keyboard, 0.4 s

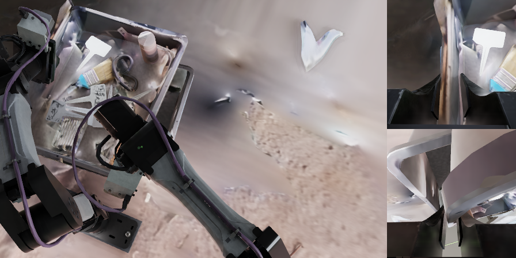R -105 879 221, -19 96 21, -90 -25 35, 15. L -331 897 403, 23 62 75, 93 8 -35, 29. Camera 1076, 0 97 25, 100 0 0

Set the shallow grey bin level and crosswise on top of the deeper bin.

R> a2 r12 w4 i2 j1 z35 L> a2 r9 i1 j1 z28
